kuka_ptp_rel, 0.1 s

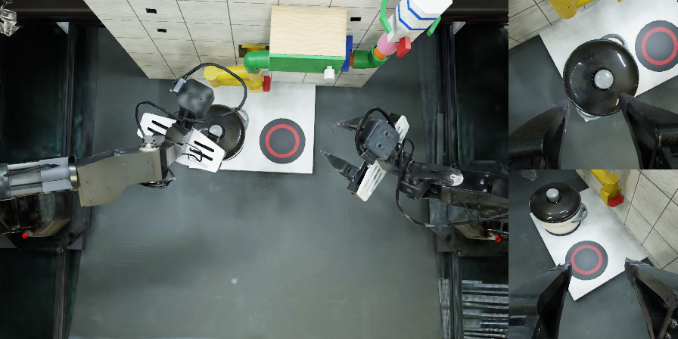R joints -11 -29 54 -61 19 72, 122 -137 191, 43 71 -56, 85 -52 0, 52. L joints 10 -3 23 -156 -57 115, 141 113 156, 39 -21 -90, -44 -90 2, 50. Camera -2 0 949, 9 1 -100, 1 -100 -1

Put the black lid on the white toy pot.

R: PTP_REL {A1 -0.07, A2 -0.04, A3 0.04, A4 0.05, A5 -0.13, A6 -0.07}
R: GRIP(53.4)
L: PTP_REL {A1 -0.48, A2 -1.54, A3 0.90, A4 -0.06, A5 -0.76, A6 -0.11}
L: GRIP(50.1)
